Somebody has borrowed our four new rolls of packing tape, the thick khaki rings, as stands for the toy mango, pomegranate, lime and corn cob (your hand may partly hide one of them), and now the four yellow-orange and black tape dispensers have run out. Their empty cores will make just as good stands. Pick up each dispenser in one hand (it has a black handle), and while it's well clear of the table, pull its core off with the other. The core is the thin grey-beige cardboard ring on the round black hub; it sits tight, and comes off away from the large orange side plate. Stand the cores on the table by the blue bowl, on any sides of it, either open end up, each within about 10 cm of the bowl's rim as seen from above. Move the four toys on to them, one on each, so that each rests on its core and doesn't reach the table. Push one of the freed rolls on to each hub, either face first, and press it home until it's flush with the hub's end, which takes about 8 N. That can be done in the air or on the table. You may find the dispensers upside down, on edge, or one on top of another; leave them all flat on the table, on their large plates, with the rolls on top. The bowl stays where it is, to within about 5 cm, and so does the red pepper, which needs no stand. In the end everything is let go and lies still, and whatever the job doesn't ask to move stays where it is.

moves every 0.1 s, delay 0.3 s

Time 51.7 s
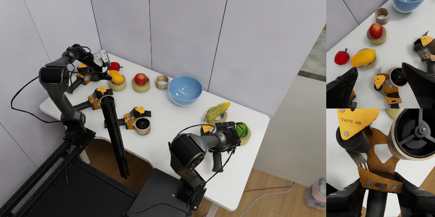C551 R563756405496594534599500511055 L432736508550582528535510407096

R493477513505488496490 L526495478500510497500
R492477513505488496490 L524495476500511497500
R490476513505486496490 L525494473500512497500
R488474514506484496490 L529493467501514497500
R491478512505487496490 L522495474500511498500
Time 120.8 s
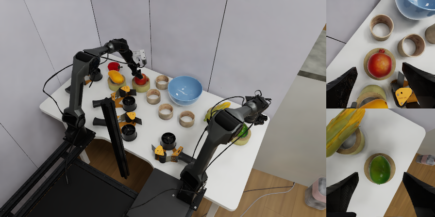C551 R603756440504596527599499490097 L471756532539592509522501402099

hold
hold
hold
R500513502500499500494 L500512500500499500500
R501523503500499500494 L500522500500498500500
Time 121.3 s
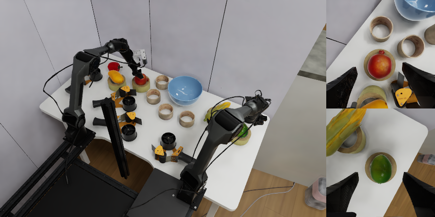C551 R603756440503596527600500490097 L471756532539592509521500402099

R501525504 L500526500500497501500
R500525503 L500528501
R500521503 L500525501
R500518502 L499522501
R500515502 L499517501
R500512502 L500515501
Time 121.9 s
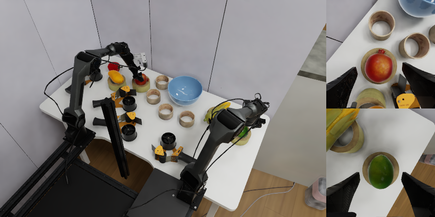C551 R603764440502597526600500491092 L471763532538592509524500403099

R499511501 L499514501
R499511501 L499514500
R499512501 L499515500
R499512501 L499515500
R499510500 L499512500
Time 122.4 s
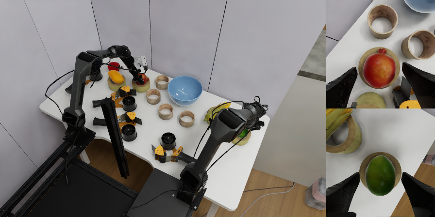C551 R603768441502597526600500491092 L471768532539592510524500403099

R499506500 L499509500
R499504500 L499507500
R499503501 L499506500
R499503501 L499506500
R499503500 L498505499
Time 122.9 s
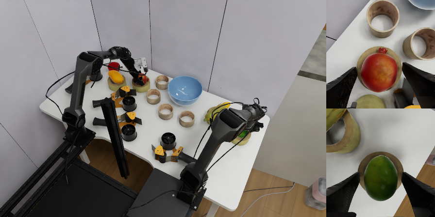C551 R603771441502597526600500491092 L471770532539592510524500403099

R499502500 L499504499
L499503499
hold
hold
hold
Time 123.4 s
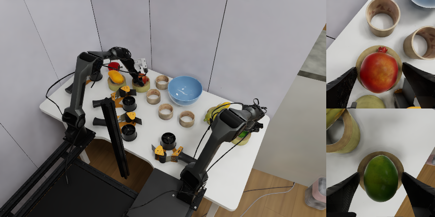C551 R603772440502596526600500491092 L471771532538592510524500403099

hold
R500500501500499500460 L500500500500500500460
R500500500500499500460 L500500500500500500460
R500500500500500500465 L500500500500500500468
R500500500500500500476 L500500500500500500477
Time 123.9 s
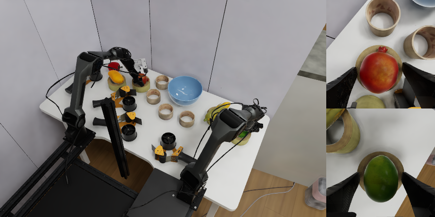C551 R603772441503596526600500491077 L471771532538592510524500403084

R500500500500500500476 L500500500500500500477
R500500500500500500476 L500500500500500500477
R498485501
R497470502
R497471502
R490467507
R482467511500498499490
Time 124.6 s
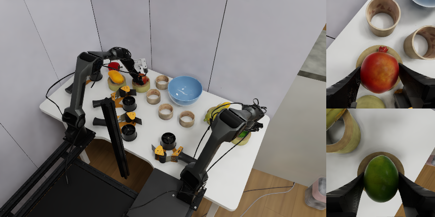C551 R603770441502596527600500491066 L471771532538592510524501403076

R482471511
R478473514500497499490
R474475515
R470476517500497499490
R467476518
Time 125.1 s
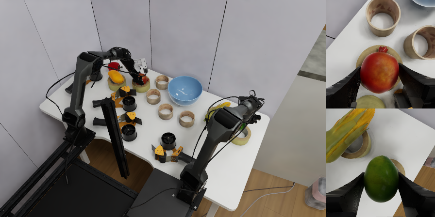C551 R596760446501596528600501493066 L471771532538592510524501403076

R466476517501498498490
R465477516501498498490
R477482511
R476482509500499499490
R472481509501498499490
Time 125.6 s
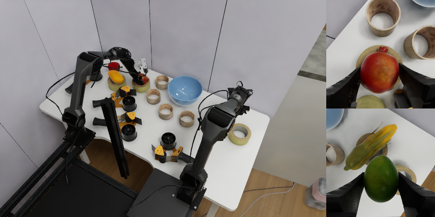C551 R581753454500596528600501498066 L471771532538592510524501403076

R467478510
R475481508
R475481506501499498490
R471480506501498498490
R466478506
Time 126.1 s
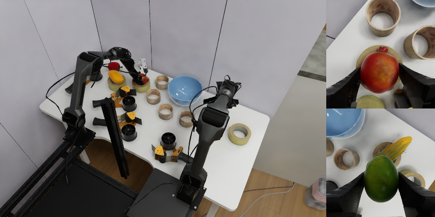C551 R568748459499596529600501501066 L471771532538592510524501403076

R475481504502499499490
R475481503502499499490
R471479502502499499490
R465478502502499499490
R474481501
